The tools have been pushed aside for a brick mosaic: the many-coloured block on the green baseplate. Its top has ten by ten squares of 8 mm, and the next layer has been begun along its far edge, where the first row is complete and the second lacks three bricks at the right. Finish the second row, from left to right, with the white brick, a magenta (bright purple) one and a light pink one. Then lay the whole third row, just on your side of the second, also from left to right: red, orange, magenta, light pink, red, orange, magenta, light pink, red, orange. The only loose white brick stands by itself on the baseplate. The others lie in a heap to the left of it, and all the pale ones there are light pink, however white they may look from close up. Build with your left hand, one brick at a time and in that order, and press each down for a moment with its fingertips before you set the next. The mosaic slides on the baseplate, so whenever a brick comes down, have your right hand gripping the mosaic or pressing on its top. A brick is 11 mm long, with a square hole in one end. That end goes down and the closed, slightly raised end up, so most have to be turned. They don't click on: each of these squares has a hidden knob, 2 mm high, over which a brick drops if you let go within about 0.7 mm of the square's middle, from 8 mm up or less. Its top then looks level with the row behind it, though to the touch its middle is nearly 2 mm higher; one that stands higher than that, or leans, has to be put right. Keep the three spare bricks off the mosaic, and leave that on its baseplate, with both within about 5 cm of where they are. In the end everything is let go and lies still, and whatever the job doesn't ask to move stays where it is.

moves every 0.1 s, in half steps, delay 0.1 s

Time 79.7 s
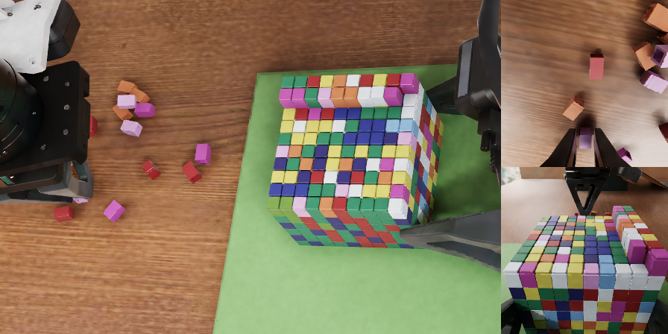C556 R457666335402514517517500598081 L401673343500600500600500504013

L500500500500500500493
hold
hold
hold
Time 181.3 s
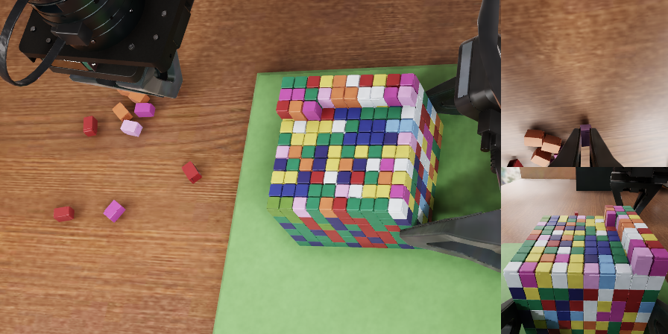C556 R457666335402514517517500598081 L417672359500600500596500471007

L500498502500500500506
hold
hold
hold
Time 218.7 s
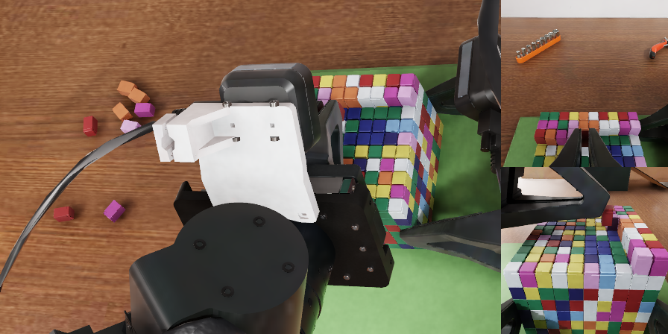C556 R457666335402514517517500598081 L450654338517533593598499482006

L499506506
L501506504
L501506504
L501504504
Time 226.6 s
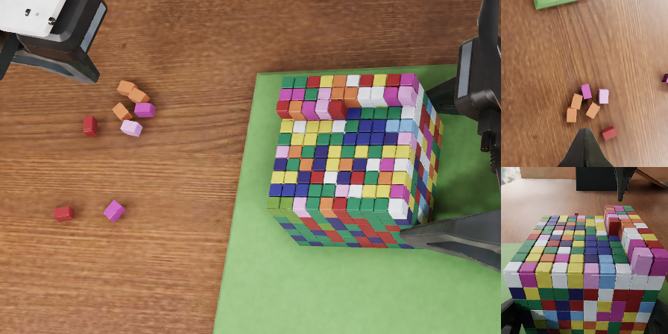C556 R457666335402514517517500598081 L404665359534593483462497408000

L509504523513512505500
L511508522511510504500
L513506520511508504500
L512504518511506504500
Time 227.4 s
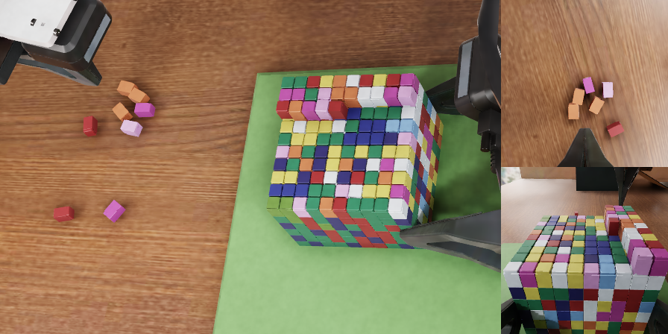C556 R457666335402514517517500598081 L403667360532594484458499409000

L510496510507504503500
L504494507
L499494506
L499494506
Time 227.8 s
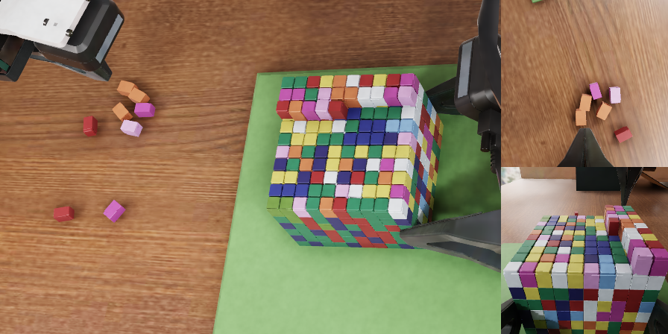C556 R457666335402514517517500598081 L405668361530594485456500410000

L501494504
L501494504
L501494504
L501494504
L500494502
L500494502
L500494502
L500494502
L500494502
L500494502
L500494502
L500494502
L500496502
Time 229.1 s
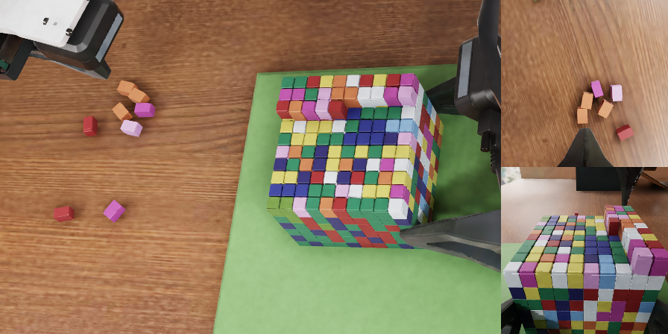C556 R457666335402514517517500598081 L405667361530594486456500410000

hold
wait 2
L502506502500500500514
L504510501500498498511
L506516501500498498507
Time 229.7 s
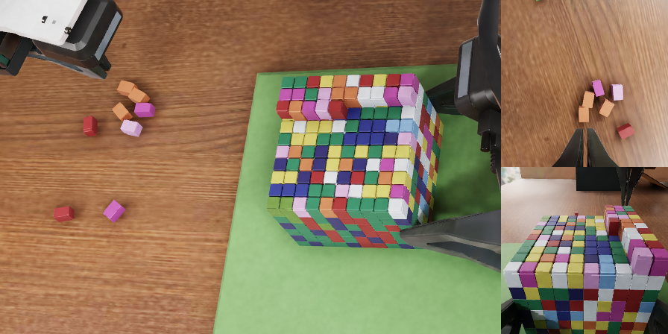C556 R457666335402514517517500598081 L405667362530594487456502410012

L505516497
L504518491
L503522487494498499500
L503522487492498500500
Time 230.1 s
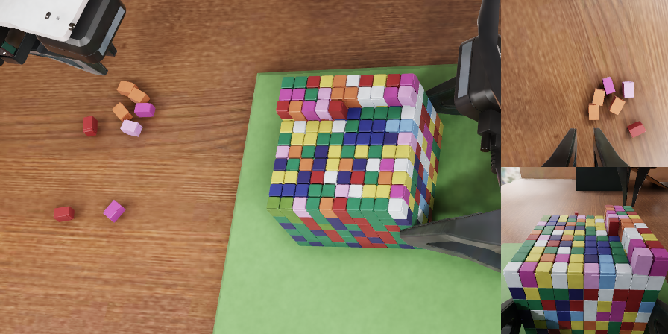C556 R457666335402514517517500598081 L405667364530595489456504410012

L502522483492498500500
L502522483492498500500
L502522481490496500500
L502522481489496498500
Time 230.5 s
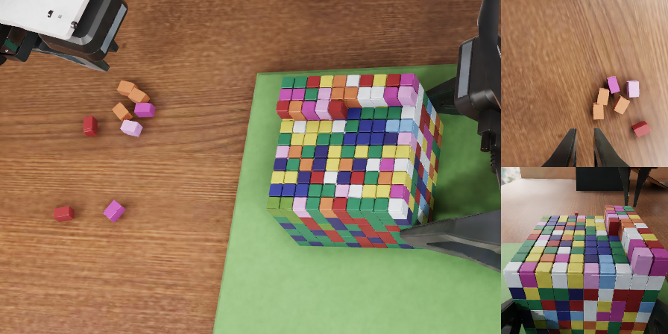C556 R457666335402514517517500598081 L405667364530595490456505410012

L502522481489498498500
L500522482492498500500
L501518485492498500500
L502514491494498499500
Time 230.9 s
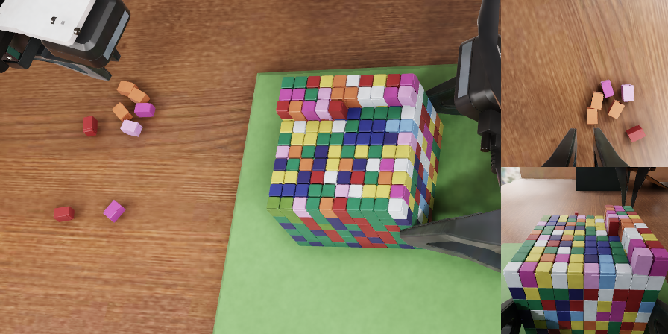C556 R457666335402514517517500598081 L405669363530595489457503410012

L501510496
L502510498
L502508498
L502504498
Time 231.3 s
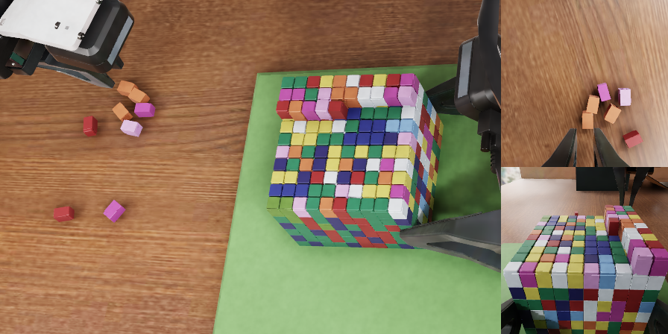C556 R457666335402514517517500598081 L405670362530594487457501410012

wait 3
L498502500
L494504501
L496506499
L496510499
L496510499
L494510499
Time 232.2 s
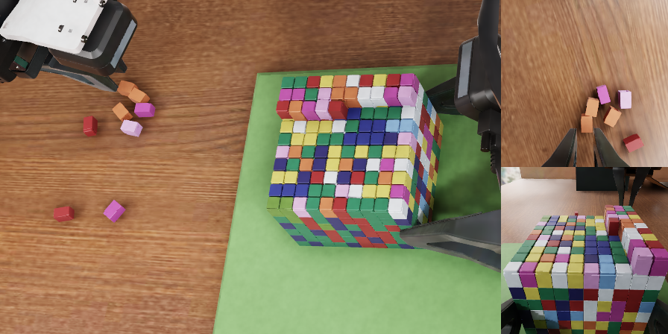C556 R457666335402514517517500598081 L406671362531594487458501409012

L494510499
L496508501
L496508499
L496506499
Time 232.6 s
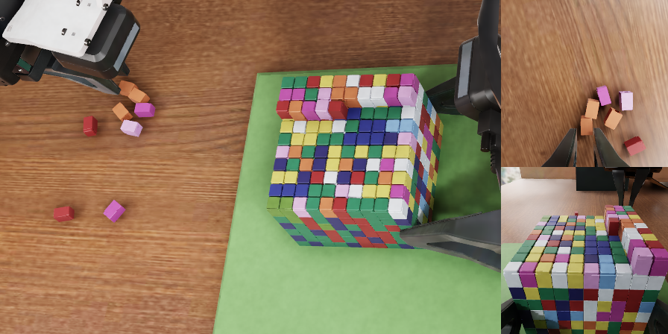C556 R457666335402514517517500598081 L406672362531594487458501409012

L496504499
L496504499
L496504501
L496504499
L496502501
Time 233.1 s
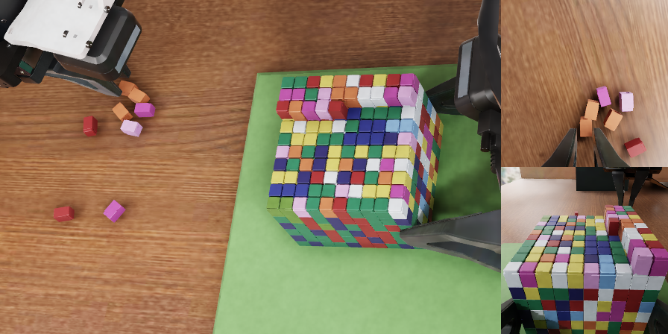C556 R457666335402514517517500598081 L406672362531594487458501409012

hold
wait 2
L500500500500500500494
L500500500500500500494
hold
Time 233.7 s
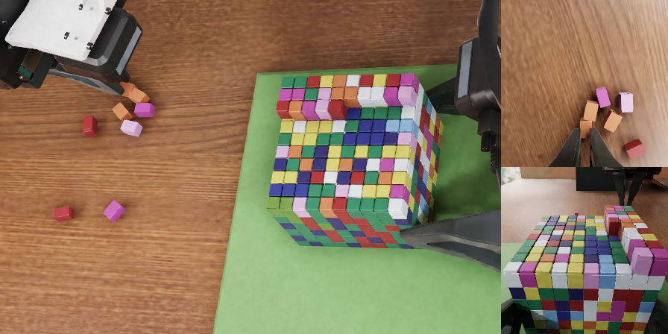C556 R457666335402514517517500598081 L406672362531594486458501409007

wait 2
L500500500500500500506
L502464508508500500500
L502428516516500498500
L502420516516500498500
L500414516516500498500
L500436518514484499500
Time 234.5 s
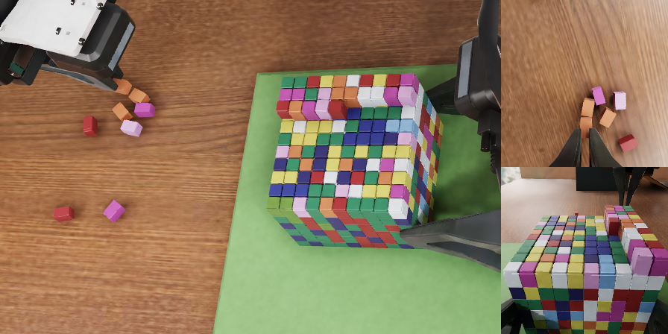C556 R457666335402514517517500598081 L405668361531594487458501409006

L500460516510470498500
L498476509503456497500
L496488499497446497500
L493492497495442497500
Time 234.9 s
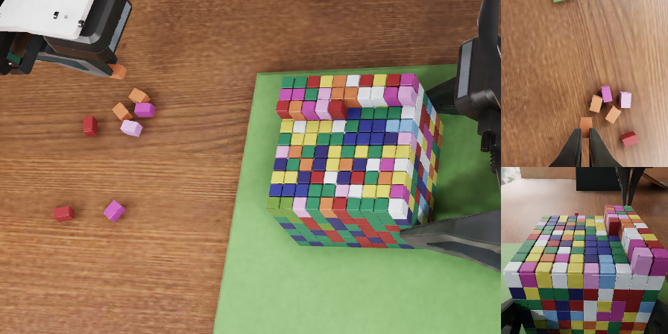C556 R457666335402514517517500598081 L406668362532594493470503405006

L492490500493438497500
L492480502497438497500
L491472506500438498500
L493472504500438498500
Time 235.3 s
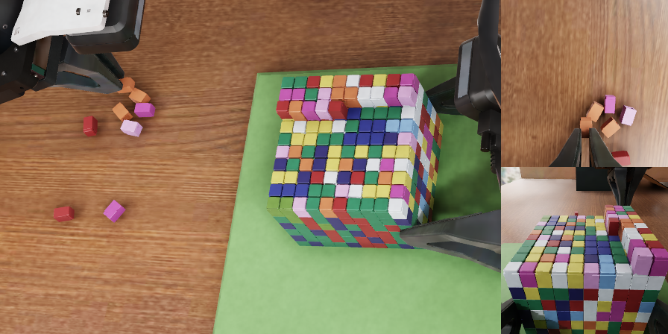C556 R457666335402514517517500598081 L406670361534594499497500400006

L495472503500438498500
L493472504500438500500
L491472504500438500500
L491472506502438502500
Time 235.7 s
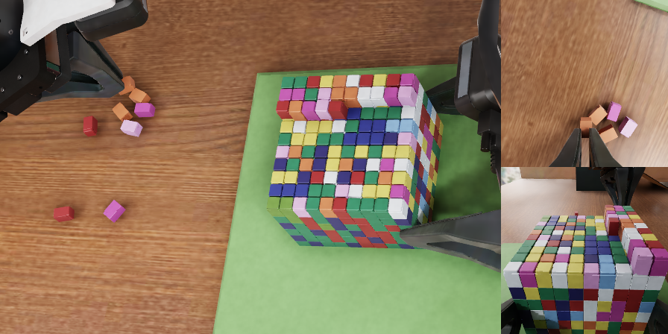C556 R457666335402514517517500598081 L406670360534594506521499402006

L489472507502438502500
L489472507502438502500
L489472507502438502500
L491474506502438502500
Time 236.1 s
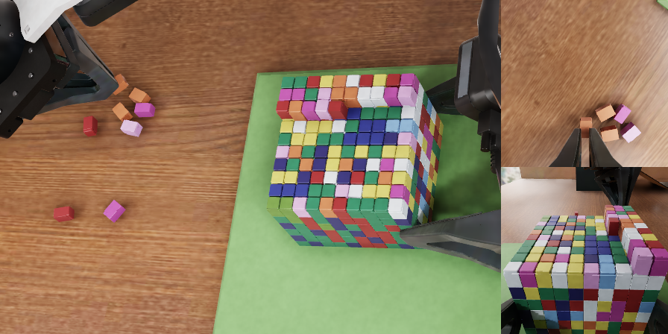C556 R457666335402514517517500598081 L405670360530594516550499414006

L491474506502438502500
L492476508502438502500
L490480508503438503500
L490486508503452503500
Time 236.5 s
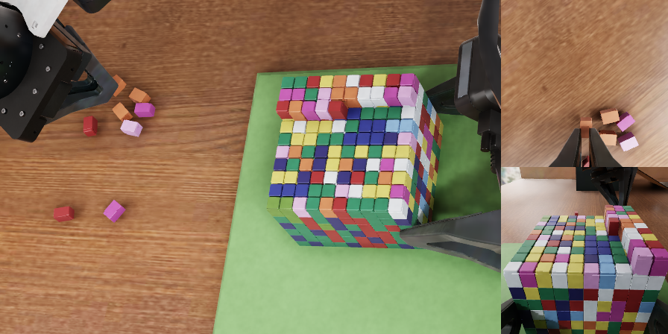C556 R457666335402514517517500598081 L405671360526594522569498428006

L490490508505466503500
L490490510507476503500
L494492508507484503500
L495494507505490505500
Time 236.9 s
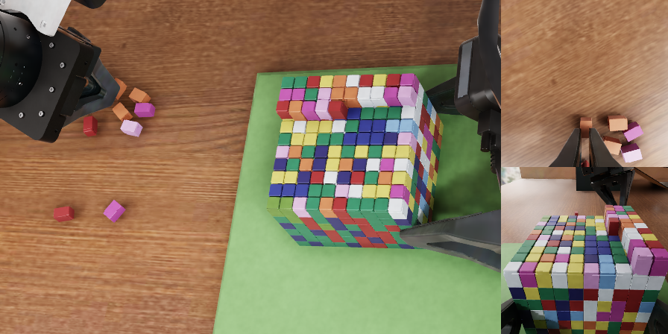C556 R457666335402514517517500598081 L405672360522594526580498440006

L495496503503492505500
L494498501503494505500
L494500501503494505500
L494500499503494505500
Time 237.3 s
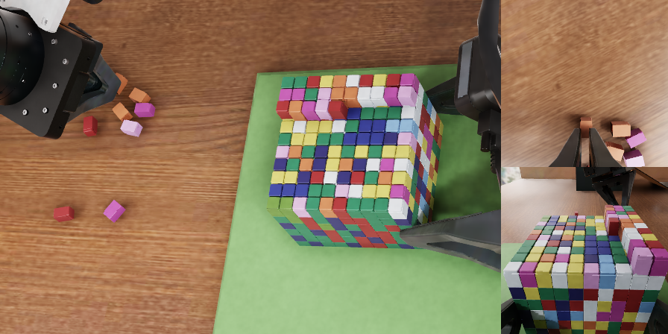C556 R457666335402514517517500598081 L405672361522594527581498441006

L493500497501494504500
L493500495499496504500
L493500495499496504500
L493500495499496506500
L493500495499496504500
L495500495
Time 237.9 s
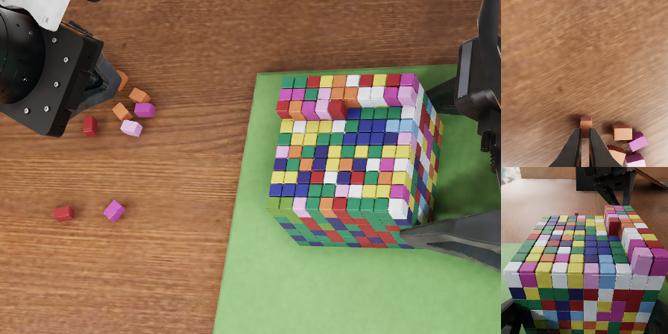C556 R457666335402514517517500598081 L405672362521594528581499441006

L495500495
L495500495
L495500497
hold
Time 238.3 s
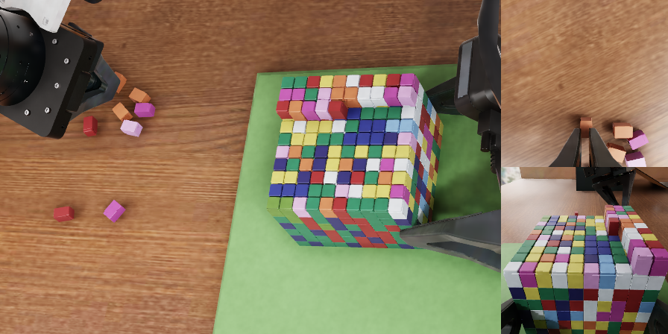C556 R457666335402514517517500598081 L405672361520594528582500442006

hold
L498500498500500502514
L500500498500500500506
L501496504
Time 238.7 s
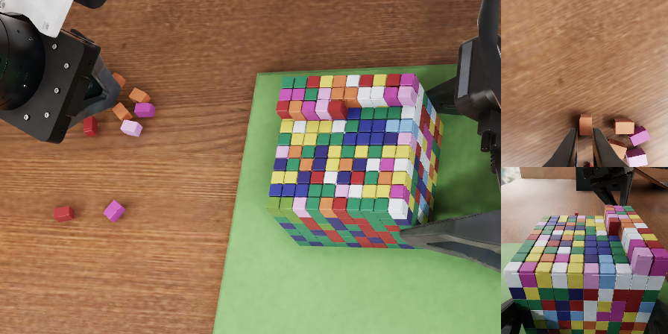C556 R457666335402514517517500598081 L404673360519594527582500442016

L504494507
L504494507
L504494507
L503494505
L505460513510500498500
L507424521518500496500
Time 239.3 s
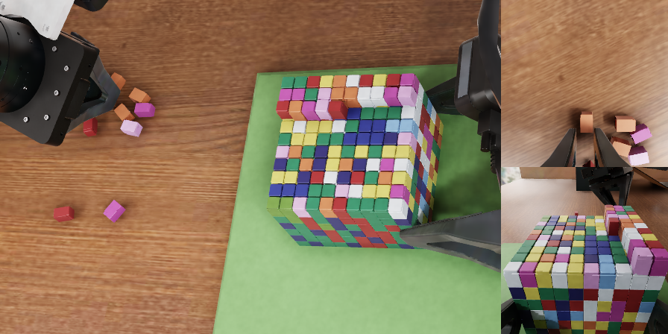C556 R457666335402514517517500598081 L404673360518595527582500443013

L505416523520500496500
L505420523518500496500
L506464517498500502500
L508494517488500509500
